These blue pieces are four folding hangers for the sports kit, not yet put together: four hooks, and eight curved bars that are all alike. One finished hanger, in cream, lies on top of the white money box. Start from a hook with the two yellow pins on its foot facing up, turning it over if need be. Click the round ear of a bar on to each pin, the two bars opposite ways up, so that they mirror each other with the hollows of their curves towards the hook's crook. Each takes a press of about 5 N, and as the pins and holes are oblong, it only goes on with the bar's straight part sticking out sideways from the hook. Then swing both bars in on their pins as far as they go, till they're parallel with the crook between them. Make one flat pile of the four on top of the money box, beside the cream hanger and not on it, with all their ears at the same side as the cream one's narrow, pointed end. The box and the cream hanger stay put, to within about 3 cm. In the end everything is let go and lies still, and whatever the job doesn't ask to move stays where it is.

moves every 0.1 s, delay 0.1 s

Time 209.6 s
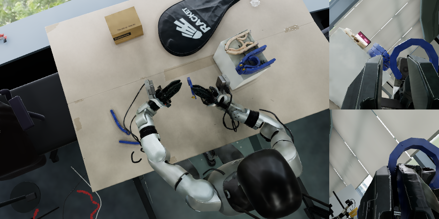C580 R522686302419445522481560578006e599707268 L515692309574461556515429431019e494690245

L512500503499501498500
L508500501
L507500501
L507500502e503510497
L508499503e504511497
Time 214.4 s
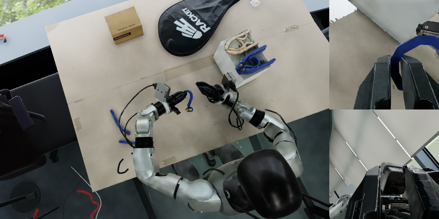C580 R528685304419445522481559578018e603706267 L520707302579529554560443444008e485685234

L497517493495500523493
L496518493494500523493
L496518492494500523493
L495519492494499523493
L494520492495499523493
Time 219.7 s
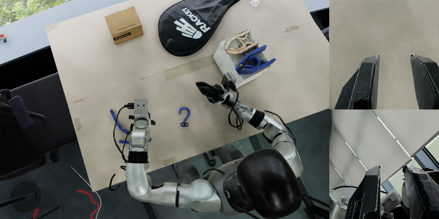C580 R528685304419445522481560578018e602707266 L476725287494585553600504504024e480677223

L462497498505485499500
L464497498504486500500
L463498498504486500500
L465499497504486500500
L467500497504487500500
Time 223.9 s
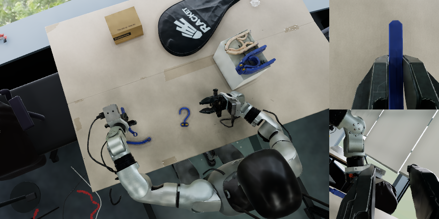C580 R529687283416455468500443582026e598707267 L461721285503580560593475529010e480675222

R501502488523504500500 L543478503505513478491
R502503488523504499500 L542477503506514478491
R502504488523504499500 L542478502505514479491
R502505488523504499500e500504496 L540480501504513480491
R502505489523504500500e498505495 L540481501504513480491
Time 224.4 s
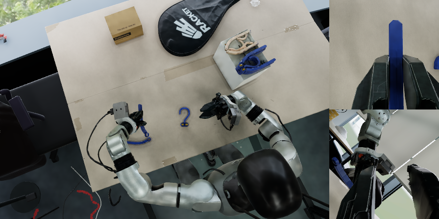C580 R530688278414469460503418558026e599707268 L478712286538569561584447508010e480673223

R502504489523503500500 L541481502504514479491
R502505489523503500500 L541480502504514479491
R502505488522503500500 L540481502504513479491
R502505488522504500500 L539481501504513479491
R502505488523504500500 L540480501505513479491
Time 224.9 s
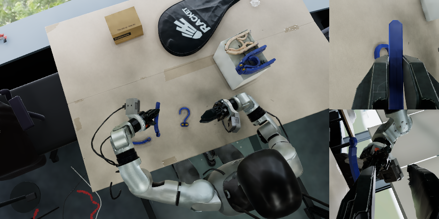C580 R530691273411484457504404527026e598709265 L495705286567551554565425490010e481674226

R501505488523503500500 L541479501505513478491
R501505488522503500500 L541478501506513478491
R501506487522503500500 L542477501506514477491
R501504491515502500500 L541477501506514477491
R501502495507500500500 L540476502506514478491
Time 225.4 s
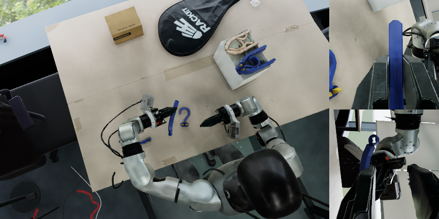C580 R531693269409498459505400493026e598711262 L512699286588526541538411476010e482677231

R501501498 L526482501504509484491
R500500498 L523484501504508486491
L522483501504507486491
L525484501504508485491
L515486501503505488491
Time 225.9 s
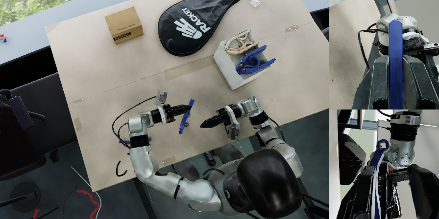C580 R531693268409500460505401489026e597712262 L524695287596506528515406468010e485681236

L513487501503504490491
Re505498502 L512487501503504491491
Re506498502 L513487500503505490491
L511488500503504491491
L510489501503503492491
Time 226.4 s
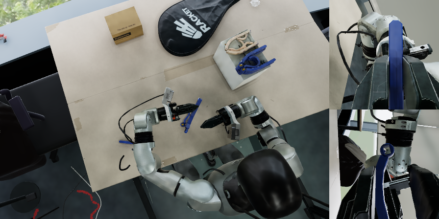C580 R531693268409500459505401490026e598711262 L529692287597495522503406466010e487683238

L510490501502503493491
L509490500502503492491
L508490500502503492491
L505490500502502494491
L503492501501501495491
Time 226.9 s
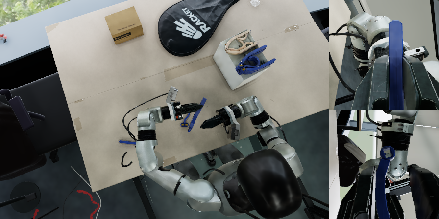C580 R531693268409499459505401490026e598711262 L533691287598489518496407464010e488685240

L501492500501501496491
L501492500501501496491
L502493500501501497491
L502494500
L502494500
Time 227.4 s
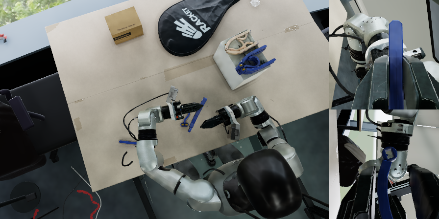C580 R531693268409500459505401490026e599711262 L533690287598487517494407464010e488685240

L501495500
L501497500
hold
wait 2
R494500502
R489501504
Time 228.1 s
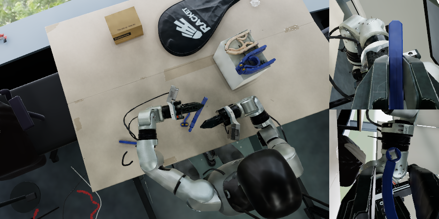C580 R531693268409500459505401490026e598711263 L533689287597485517492407464010e488685240

R487501505
R490502503499500499500
R492501503
R492500503
R491500504
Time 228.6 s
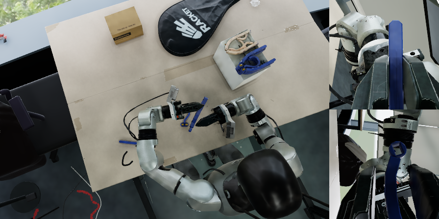C580 R527693269409501459504401489026e595710264 L533689287597485517492407464010e488685240

R492500503
R494500502
R496499501
R497499501e502498503
R497499500499500501488e502498503
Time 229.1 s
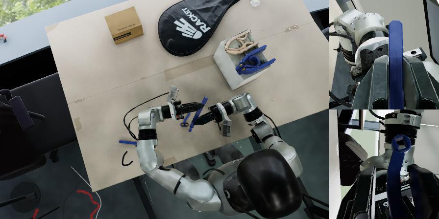C580 R524693271409500459504401490026e592710265 L533689287597485517492407464010e488685240

R498501500499500500487
R499500500499500500492
hold
hold
hold
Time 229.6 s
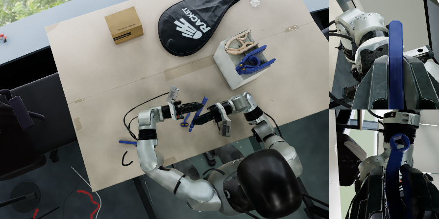C580 R523693271409500459504401491014e593709266 L533689287597485517492407464010e488685240

hold
R500500500500500500487
R500500500500500500487
R500501500500500500490
R500501500500500500490
R500501500500500500490
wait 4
L500500500500500500514
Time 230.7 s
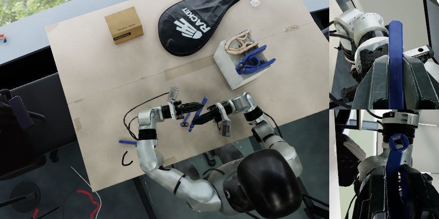C580 R523693271409499459505401491011e593709266 L533689287597485517492407464010e488685240

L500500500500500500513
L500500500500500500510
R500497499
R500497499
R500497500
R500497500 L498500501
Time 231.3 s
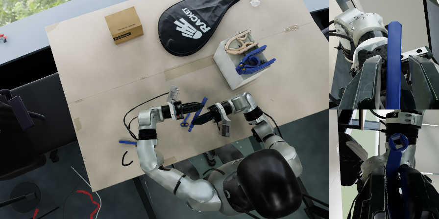C580 R523694271409501459504401490011e593709266 L533689287597485517492407464021e489685241

L496500502
R504500497 L488501506
R509501495 L481504509
R508486497495499504490 L481510505503500509500
R504470501489499508490 L483518498506501517500
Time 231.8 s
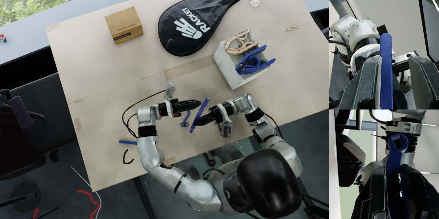C580 R525693270409498459506400492011e594710265 L530687289597483515490408462021e489682243

R502460504483499510490 L484523491509502522500
R502458506481498510490 L484524489510503523500
R502461508480498509490 L483524488510504522500
R501463509479498508490 L483524488510504522500
R501468511479499506490 L481525488510504521500
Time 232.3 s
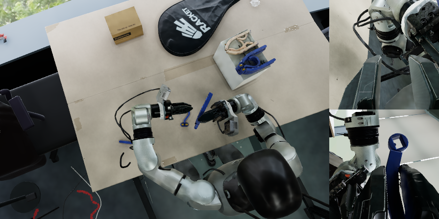C580 R526677272412475460520404518011e595709266 L523694285599509512513415449021e487678240

R500471512479500505490 L480526487511505521500
R499476514478500504490 L478525488512505521500
R498479515478500503490 L477525488512505521500
R497485517477501501490 L476526487511505521500
R496489518477501500490 L475526487511505521500
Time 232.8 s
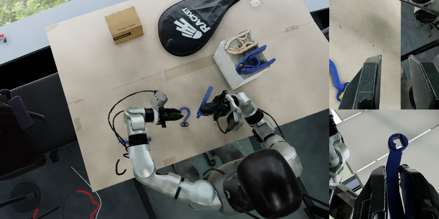C580 R526665278414457472526416548011e594709266 L515702280594534509531433433021e484675235

R495494518478502499491 L473525487511506521500
R494497519478502498490 L473525487511507521500
R493502519478503496491 L471525486511507521500e495492486
R492506518478503495491 L471524485511507521500e496492485
R492511517478504493491 L470524483510508521500
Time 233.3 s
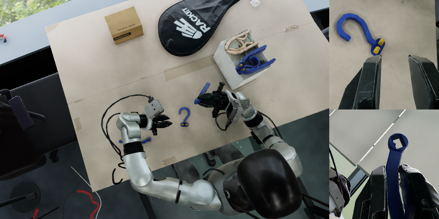C580 R524663286413452491527437573011e593710264 L504710275581558508539457419021e482673229

R492514517479504492491 L470523482509508520500
R492517515480504491491 L467524480509508521500
R492520514480505491491 L465523479509509521500
R493524512481505490491 L465522477508509521500
R493527510481505489491 L465522476508509521500
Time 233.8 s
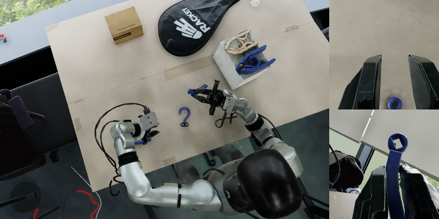C580 R521670293408463511526460588011e593712262 L492718268564577510537481409021e480671222

R496519506488504492491 L475516482505506515500
R497520504489504492491 L475515481504506514500
R498524504488504490491 L472516478504506515500
R498520503490503492491 L475515479503504513500
R499523501490503491491 L484509487501502508500
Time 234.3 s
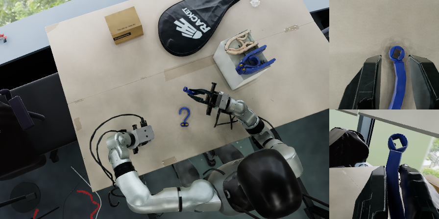C580 R519680296405479523527477593011e593713260 L482724260547588512529498404021e480670216

R500529500488504489491 L492505494499500504500
R502537497485505485491 L493505494498499502500
R503539495485505484491 L493504494498498502500
R506540492486505483491 L493504495498498502500
R508541490487505482491 L496504496
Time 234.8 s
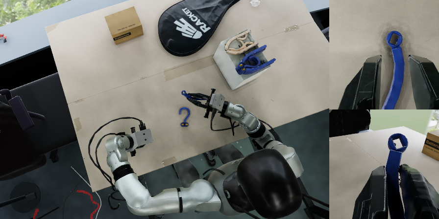C580 R520695295405503531531491595011e594714258 L480725259543589513527500404021e480670215

R511540487488504482491 L497503497
R512539485489504482491 L498501498
R509527488493502487491
R511525487494502487491
R514528484493502486491
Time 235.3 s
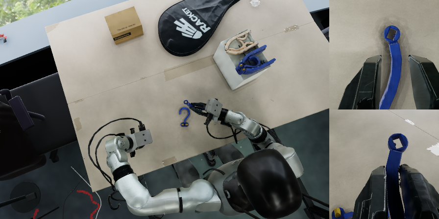C580 R524710290411531533534499594011e595715255 L479726258542590512528499404021e480670214

R513525485494501487491
R514523483494500487491
R514521483495500488491
R516521482495500487491
R511515487497500491491
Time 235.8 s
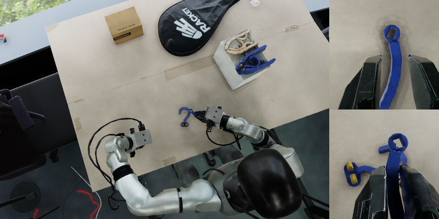C580 R530720283419551530535501594011e596716253 L479726258542590512528499404021e480669214

R509511489498500493491
R509510490499500494491
R508509491499500494491e504499501
R507507492499500495491e504499502
R506506493498499496491
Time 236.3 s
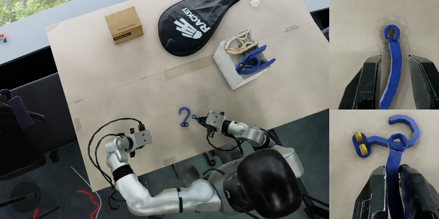C580 R534725278425560528535500594011e597716252 L479726258542590512528499404021e480669214

R506504495499500496491
R506505496500500496491
R506505495500500496491
R505504497500500497491
R503502498
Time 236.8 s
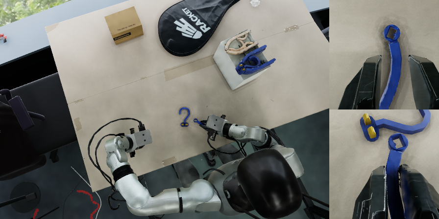C580 R536727275427564526533500594011e598716253 L479726258542590512528499404021e480669214

R502502501
R501501502
R501501503
R501500503
R501500502
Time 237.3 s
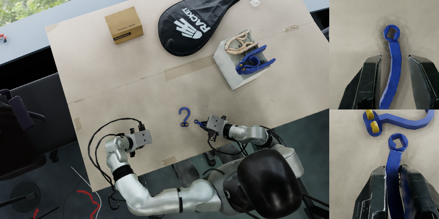C580 R536727274428565525532500595011e599715253 L479726258542590512528499404021e480670214

hold
hold
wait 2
R492501497 L500511498
R483502494 L499522497500498500500
R477504490499500500491 L499525498
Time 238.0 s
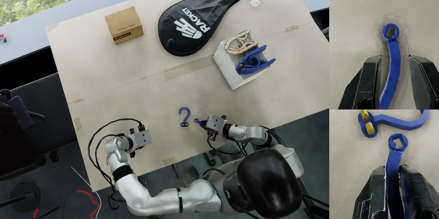C580 R535727275429565527534499594011e598715253 L478728257542590512529499404021e480670214

R476504489 L501521500
R485504493 L500511501
R491503496 L501507500
R494502497e501498507 L501504501
R495502497e504497510 L502504500500501499491
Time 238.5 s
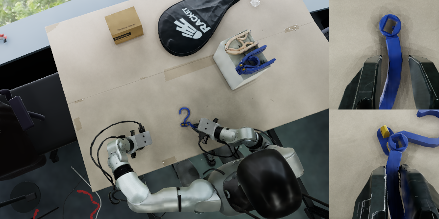C580 R529729273429565527535499594011e592716252 L478734257542590513530499405021e480673216

R496503494 L502502501500501499491
R497502495 L501502500500501500482
R497500496 L502501500500501500487
R499500497 L502501500500501499490
R499500498 L502501500500501499490
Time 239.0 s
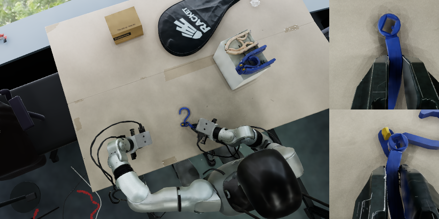C580 R528730272429565527535499594011e593716254 L478735257542590513530499405010e480673216

R499500498 L502501500500501500490
R499500498 L501500500
L501499500
L500494500
Re505495510 L500490500
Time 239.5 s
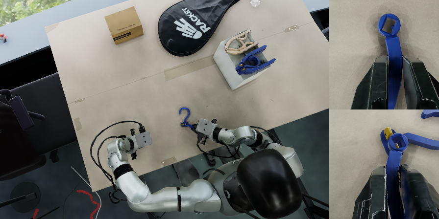C580 R528730272428565526534500594011e593715255 L478735257542590513529500404010e480673216

Re506494513 L499487500
R499500498 L499487501
R499499498 L500487502
L500487503
R502501502e505495510 L500487504
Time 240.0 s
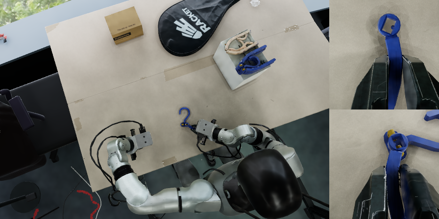C580 R527730271428564526533500594011e595714257 L479731256542590511529498404010e480671215

R501501501e506494511 L499490504
L499492503
R499499498 L499494503
L499494504
L499495504
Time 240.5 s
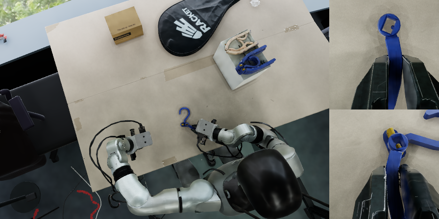C580 R527730271428565526534500594011e596713259 L478730256542590510529498404010e480670214

L499495504
L500496503
L500497502
hold
hold
